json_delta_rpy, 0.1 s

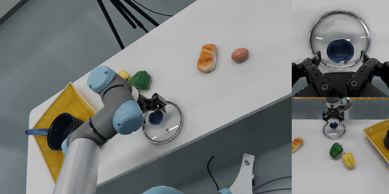R 375 180 70, 0 -1 -100, 50 -87 1, 84. Camera 150 -250 760, 34 54 -77, 22 -84 -50

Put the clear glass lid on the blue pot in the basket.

{"arm": {"position": {"x": 0.2, "y": 0.2, "z": -12.2}}}
